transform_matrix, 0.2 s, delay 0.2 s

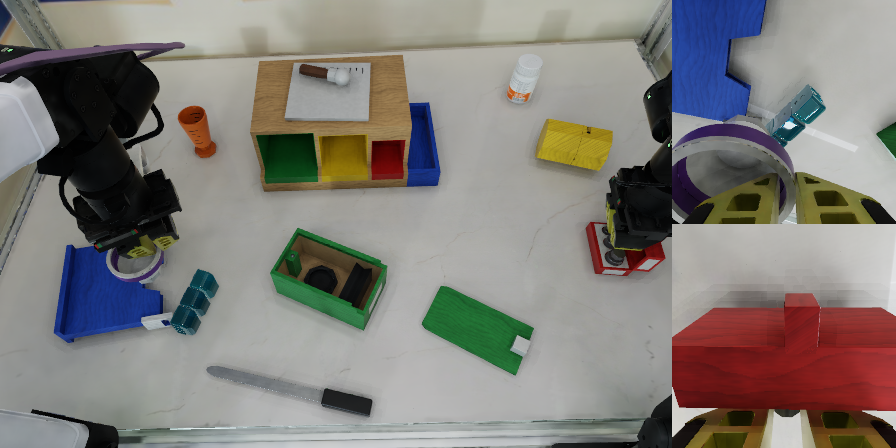R 298 -356 41, 2 1 -100, -99 13 -2, 12. L 246 253 141, 1 0 -100, 42 -91 0, 6. Camera -41 14 619, 54 4 -84, -1 -100 -5
right matrix: -0.128 -0.992 0.017 0.298 -0.992 0.128 0.006 -0.356 -0.008 -0.016 -1.000 0.041; gripper: 0.012
left matrix: 0.906 0.424 0.007 0.246 0.424 -0.906 0.003 0.253 0.008 0.000 -1.000 0.141; gripper: 0.006

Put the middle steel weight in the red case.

right matrix: -0.127 -0.992 0.017 0.298 -0.992 0.127 0.006 -0.355 -0.008 -0.016 -1.000 0.045; gripper: 0.027
left matrix: 0.906 0.424 0.007 0.246 0.424 -0.906 0.003 0.253 0.007 0.000 -1.000 0.140; gripper: 0.000
